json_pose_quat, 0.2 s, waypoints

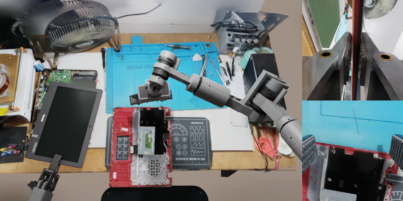R 453 20 59, 24 6 -97, 16 -99 -3, 76. L 231 328 80, 95 -31 -2, 2 0 100, 8. Camera 15 18 1130, 38 0 -93, 0 -100 0
{"right": {"position": [0.453, 0.020, 0.059], "rotation": [0.022, -0.989, -0.078, -0.121], "gripper": 0.076}, "left": {"position": [0.231, 0.328, 0.080], "rotation": [0.567, 0.576, 0.423, 0.409], "gripper": 0.008}}

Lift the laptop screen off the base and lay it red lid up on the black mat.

{"right": {"position": [0.425, -0.019, 0.116], "rotation": [0.178, -0.924, -0.339, -0.004], "gripper": 0.077}, "left": {"position": [0.230, 0.298, 0.123], "rotation": [0.607, 0.619, 0.356, 0.349], "gripper": 0.000}}
